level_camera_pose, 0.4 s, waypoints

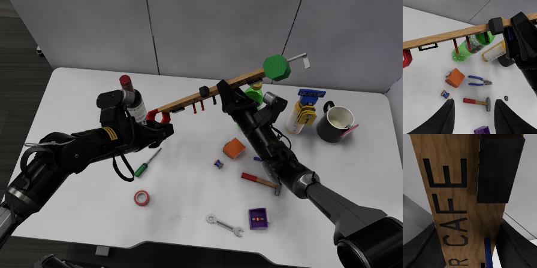R 64 623 444, -49 -10 86, 50 78 38, 46. L -86 602 321, 61 61 51, 78 -57 -26, 36. Camera 938, 0 89 46, 100 0 0
R516656361451490586550578538046 L479651330561561551578443474036

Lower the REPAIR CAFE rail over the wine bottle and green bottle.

R506650371455481588521593531034 L457649320547543577588484455036
